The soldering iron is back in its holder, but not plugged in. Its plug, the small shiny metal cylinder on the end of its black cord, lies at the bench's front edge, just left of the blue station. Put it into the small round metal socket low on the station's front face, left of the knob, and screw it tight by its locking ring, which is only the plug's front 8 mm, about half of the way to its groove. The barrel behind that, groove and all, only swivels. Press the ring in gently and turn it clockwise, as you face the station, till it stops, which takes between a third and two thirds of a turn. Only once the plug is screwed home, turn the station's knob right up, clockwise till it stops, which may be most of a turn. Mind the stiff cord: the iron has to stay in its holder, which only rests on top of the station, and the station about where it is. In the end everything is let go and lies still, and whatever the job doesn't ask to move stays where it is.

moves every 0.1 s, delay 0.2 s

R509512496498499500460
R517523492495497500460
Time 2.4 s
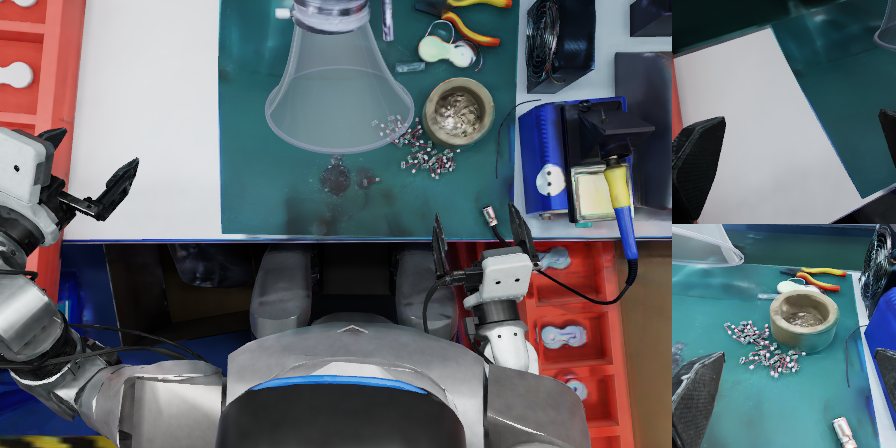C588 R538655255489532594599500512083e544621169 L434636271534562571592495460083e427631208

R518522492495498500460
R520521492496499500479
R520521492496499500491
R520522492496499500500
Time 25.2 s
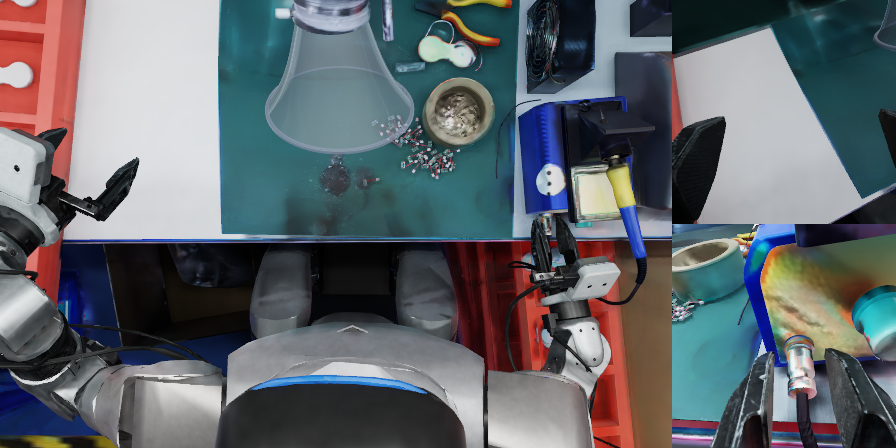C588 R569678253488525596598515508026e555634185 L434636271534562571592495460082e427631208

R500500499501500492500
R499500499501500484500
R499500499502500479500
R500499500502500477500
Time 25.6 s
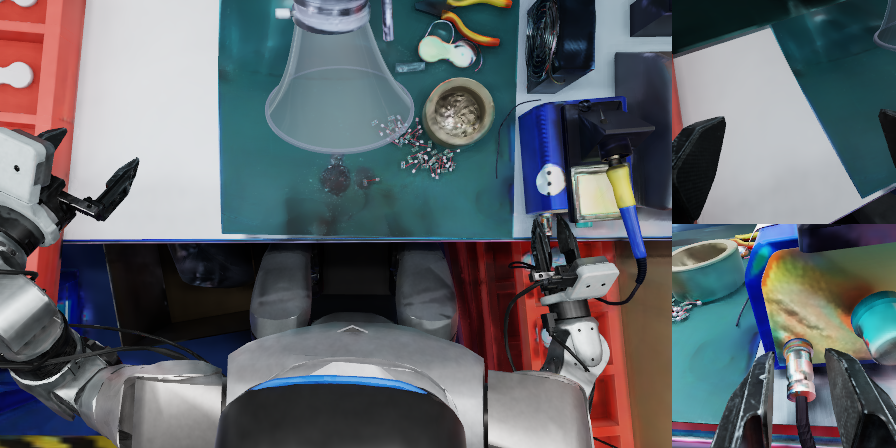C588 R569679252490525596599508509026e554634185 L434636271534562571592495460082e427631208

R501499499503500477500
R500498500503499477500
R500499500503499477500
R500499500503499477500
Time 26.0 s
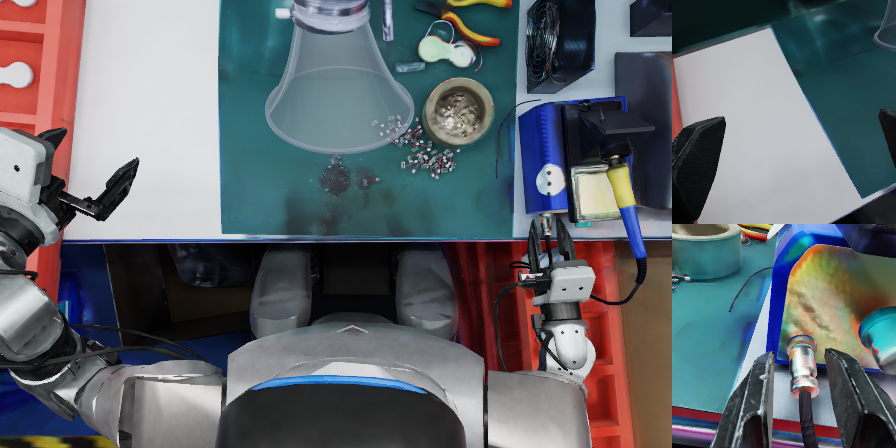C588 R569678252497524597598481508026e552635185 L434636271534562571592495460082e427631208

R500500501503499477500
R500500500503498477500
R500500500504498478500
R500500499504498478500
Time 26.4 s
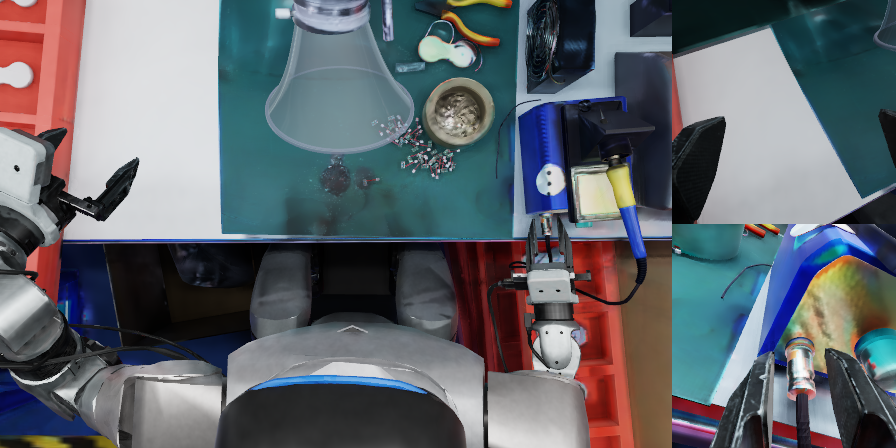C588 R569678252502519598587451508026e551637187 L434636271534562571592495460082e427631208

R499501499504498478500
R499501499503498478500
R499501499503497478500
R500501500503498478500
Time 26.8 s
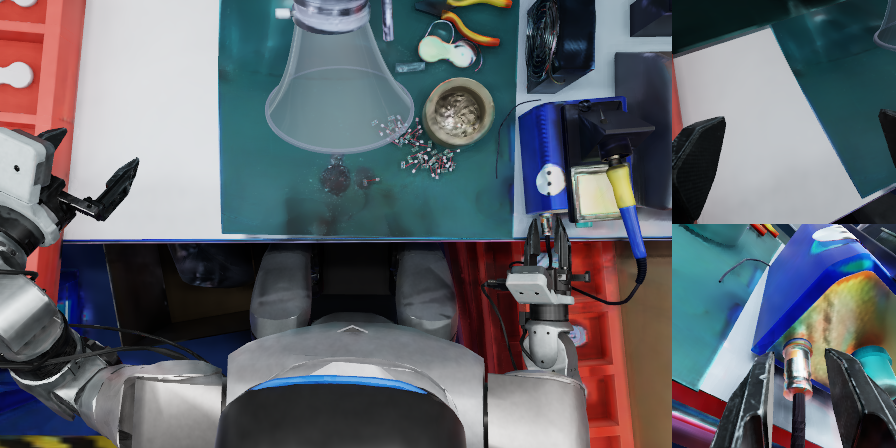C588 R568678252503513599573432506026e551638189 L434636271534562571592495460082e427631208

R500500501504497477500
R501499502504497477500
R500500502502497485500
R500500501501498493500
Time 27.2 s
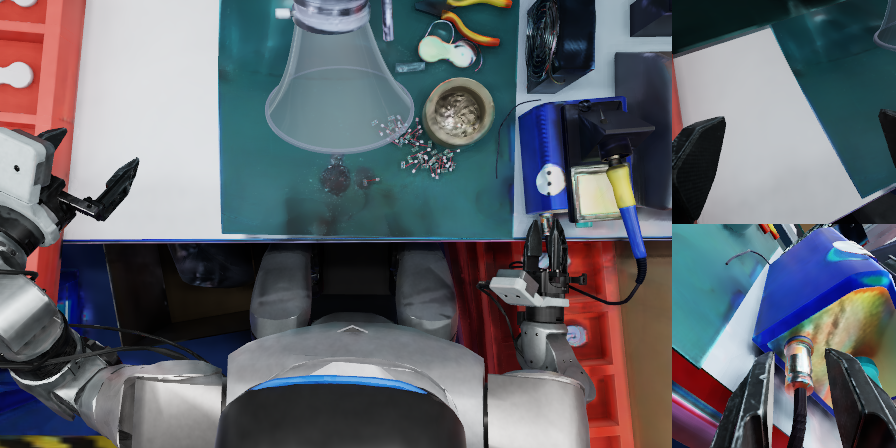C588 R569678252504507600553415504026e552638190 L434636271534562571592495460082e427631208

hold
hold
hold
hold
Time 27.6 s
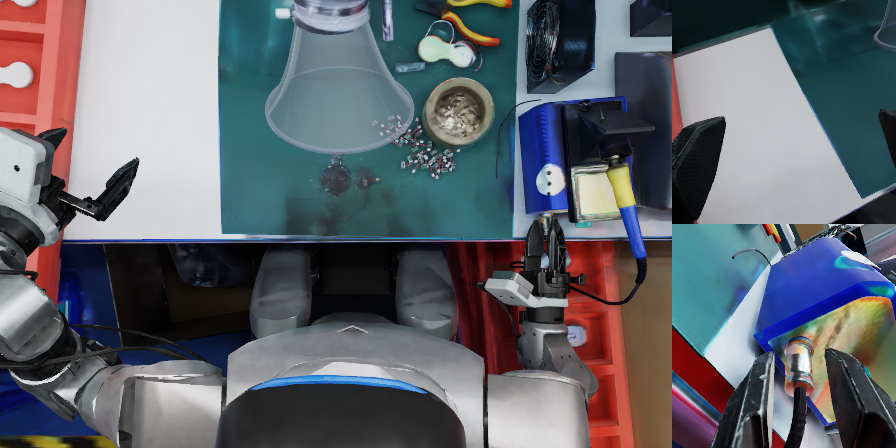C588 R568678252502506600548412504026e552638190 L434636271534562571592495460082e427631208

hold
hold
hold
R500500501500500500474
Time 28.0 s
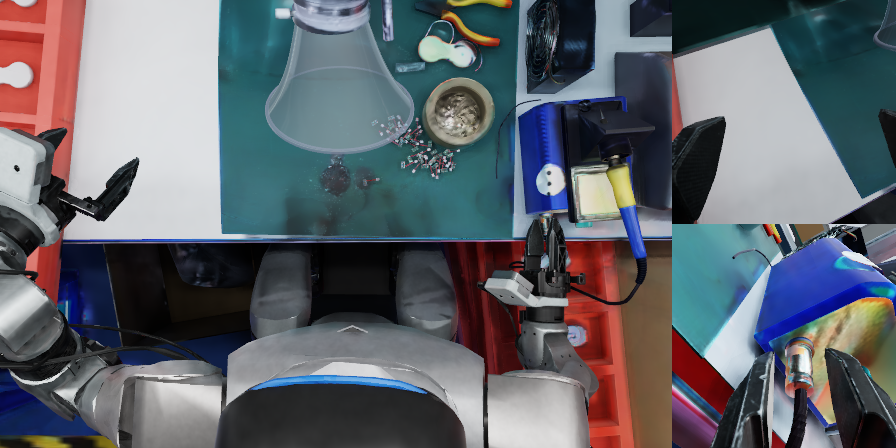C588 R568678252502506600547412504026e552638190 L434636271534562571592495460082e427631208

R501500503500500500474
R501500504500500500487
R500500504500500500487
R501500503499501505487
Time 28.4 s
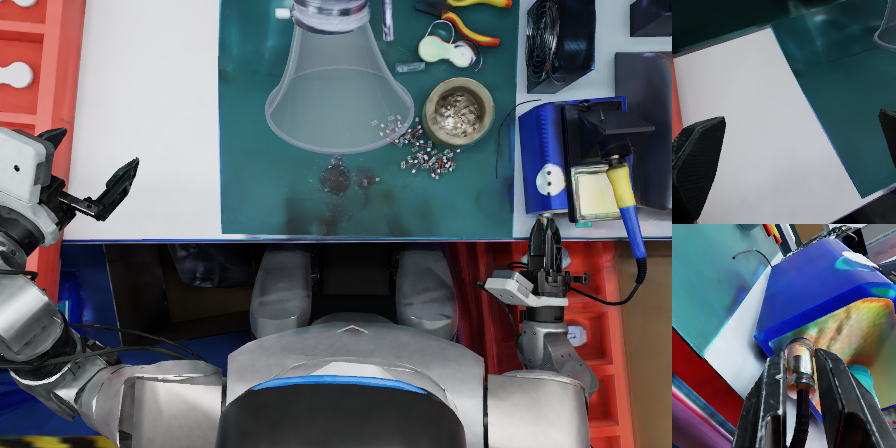C588 R568678252502506600547412504014e552638190 L434636271534562571592495460082e427631208

R501500502498501511490
R501500501498502515490
R501500501498502516490
R501499501498502517490
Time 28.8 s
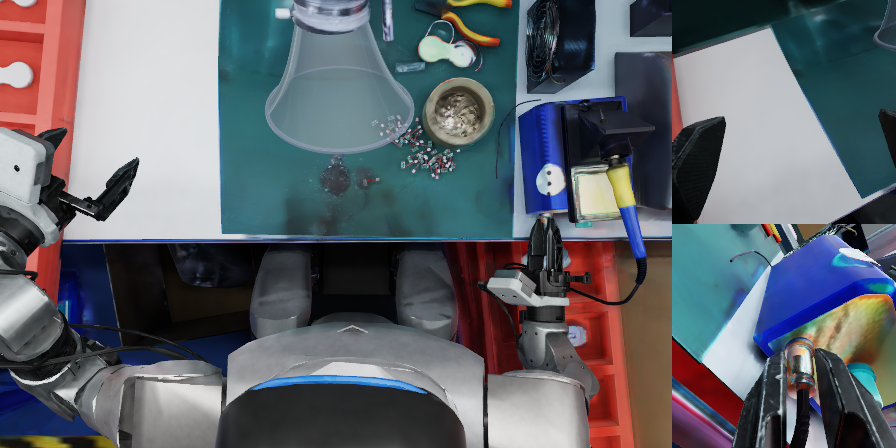C588 R568678252502508600556417505014e552638190 L434636271534562571592495460082e427631208

R501500502498502517490
R501499502498503517490
R501500501497503517490
R501499502498502517490
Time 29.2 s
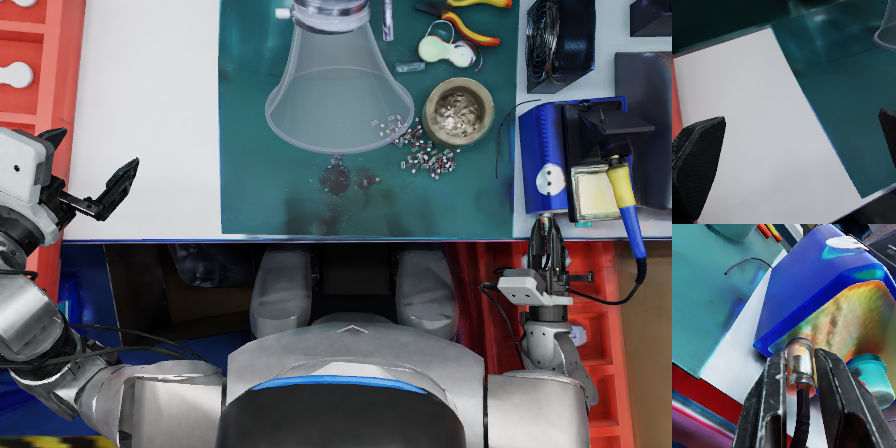C588 R569678252502512599571430507014e552638190 L434636271534562571592495460082e427631208

R500500504498502517490
R501500503498502517490
R501500502497502517490
R500500502498501517490
